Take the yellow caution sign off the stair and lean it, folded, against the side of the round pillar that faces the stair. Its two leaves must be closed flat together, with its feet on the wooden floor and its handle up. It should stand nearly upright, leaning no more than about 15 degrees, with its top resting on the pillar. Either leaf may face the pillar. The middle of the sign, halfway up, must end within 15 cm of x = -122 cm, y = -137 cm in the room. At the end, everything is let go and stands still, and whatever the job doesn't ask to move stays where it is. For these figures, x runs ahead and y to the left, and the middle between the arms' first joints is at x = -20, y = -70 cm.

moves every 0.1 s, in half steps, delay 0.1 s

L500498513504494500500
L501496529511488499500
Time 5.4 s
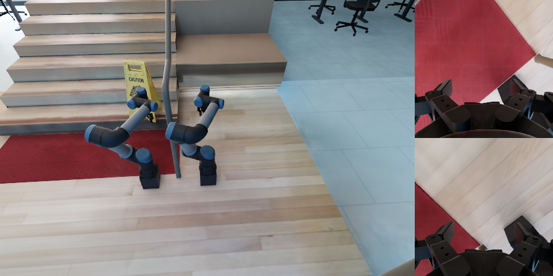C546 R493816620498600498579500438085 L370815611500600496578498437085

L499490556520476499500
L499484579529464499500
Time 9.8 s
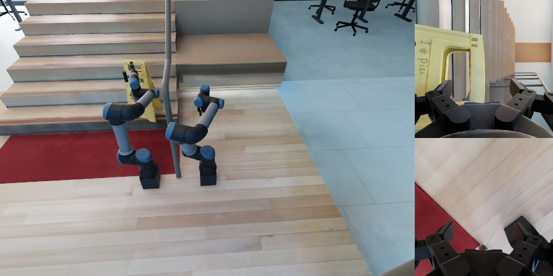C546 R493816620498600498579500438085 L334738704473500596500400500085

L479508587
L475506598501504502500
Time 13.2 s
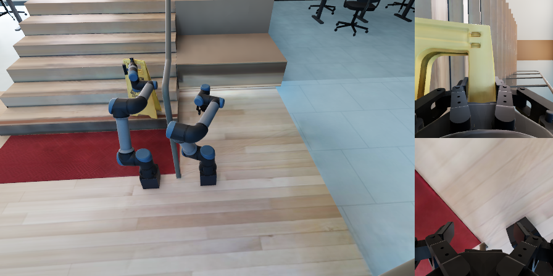C546 R489814624491600500584507447085 L328736730476501597500400501035

R431442586524438544500 L589442455502548499490
R424432594529434548500 L605454452502560499490
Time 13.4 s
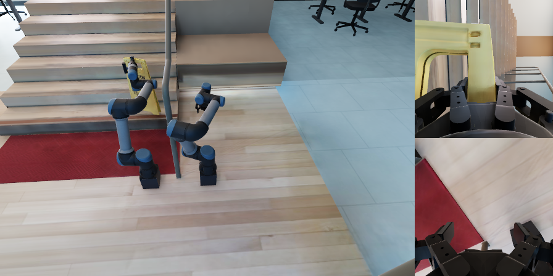C546 R486811628483599502589516457085 L332732728483501599500400501034

R421422600536430549500 L622466448502570499490
R419416601540430549500 L632476447500578500490
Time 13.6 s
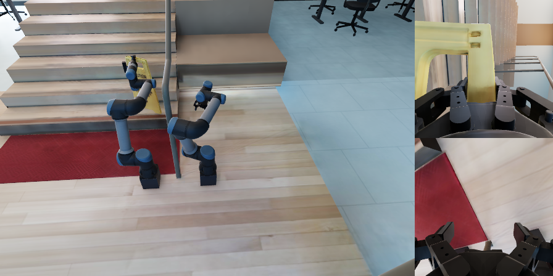C546 R481807634472596504592528471085 L339729725496500600500400500034

R421408600547430548500 L641484447500584500490
R421402600552432546500 L647490446500586500490
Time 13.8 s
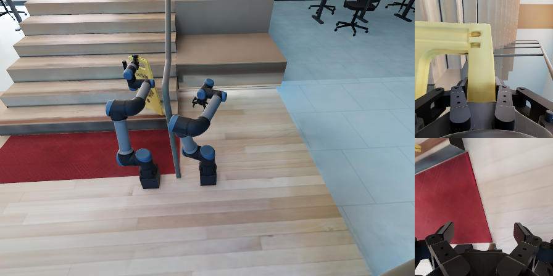C546 R476802640462592508591539488085 L347728723513500599500400500034

R423394597556434544500 L654494445500588500490
R424390594560436544500 L658496445502588499490
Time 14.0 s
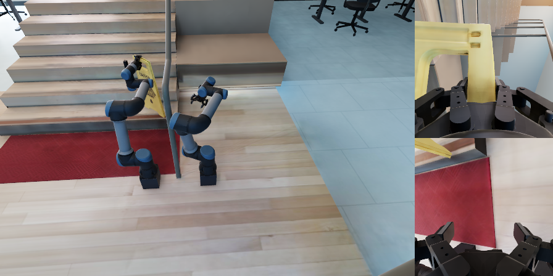C546 R472798644454588510589546501085 L354728720526501597500400500034

R427384590565440541500 L664498449500588500490
R429378587567442540500 L670502451500588500490
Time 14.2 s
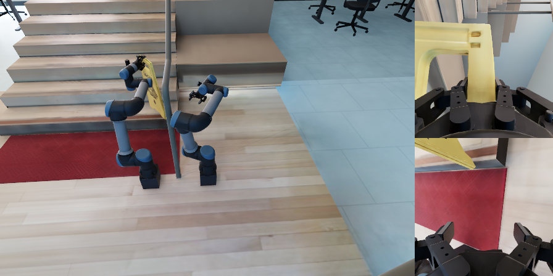C546 R466790651442580514581554523085 L366727716548500588500400500034

R434372582573446537500 L678504453500590500490
R435368580574450537500 L685506454500590500490
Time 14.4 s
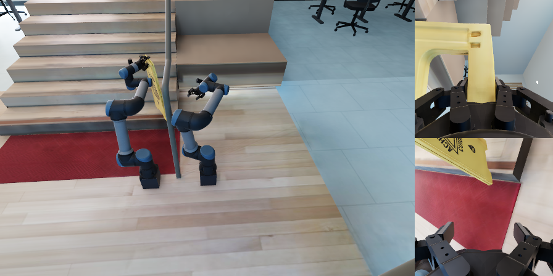C546 R462783656434573518572556540085 L376727713563500578500400500034

R438362573578454535500 L699506456500588500490
R441358570580456534500 L712508459500586500490
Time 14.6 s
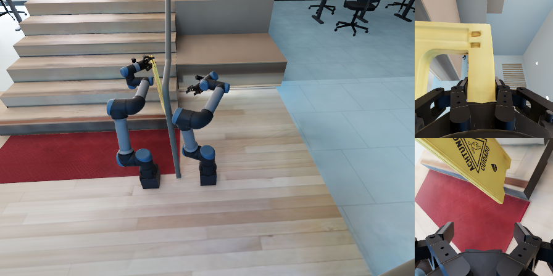C546 R458775661427565521563554556085 L387727710576500565500400500034

R443354564583460532500 L710508464500578500490
R446350558585464531500 L707508470500570500490
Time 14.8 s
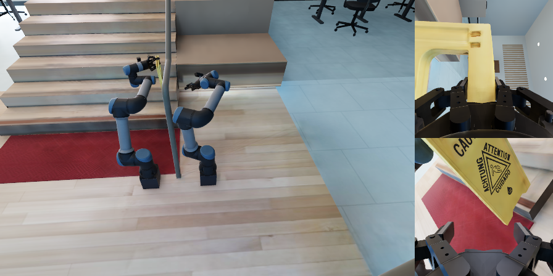C546 R455767665420555524554547570085 L400727708586500550500400500034

R450352552584468529500 L689506479500554500490
R455354545583472528500 L670506486500542500490
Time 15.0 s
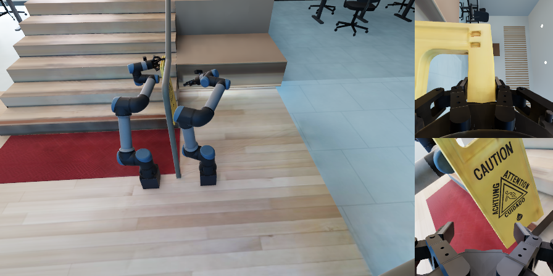C546 R452760667416548526547540578085 L409727706591500541500400500034

R462368535574478523500 L644506493500530500490
R467382528566484520500 L624506498500520500490
